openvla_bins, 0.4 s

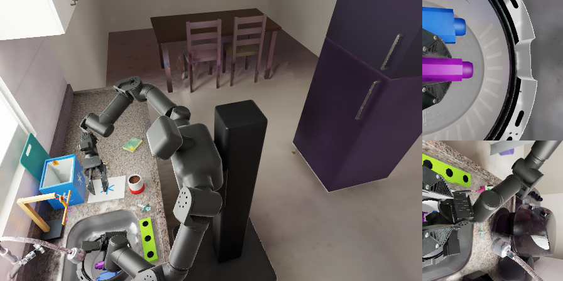R -498 225 1109, 33 90 -27, -93 26 -27, 40. L -520 606 1238, -40 73 55, -24 -67 70, 33. Camera 1164, 0 -73 -69

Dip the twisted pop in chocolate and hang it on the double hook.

136 121 133 123 117 118 94 128 128 128 128 128 128 0
